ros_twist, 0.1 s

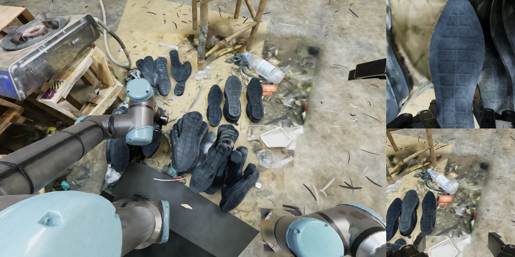R 373 -373 438, 53 0 -85, 0 -100 0, 88. L 405 236 47, 10 10 -99, 5 99 11, 56. Camera 77 11 762, 40 6 -91, 7 -100 -3

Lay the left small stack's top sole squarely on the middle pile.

right_twist: {linear: {x: 0.000, y: 0.000, z: 0.000}, angular: {x: 0.00, y: 0.00, z: 0.00}}
right_gripper: {position: 0.088}
left_twist: {linear: {x: 0.000, y: 0.001, z: -0.004}, angular: {x: 0.00, y: 0.00, z: 0.00}}
left_gripper: {position: 0.040}
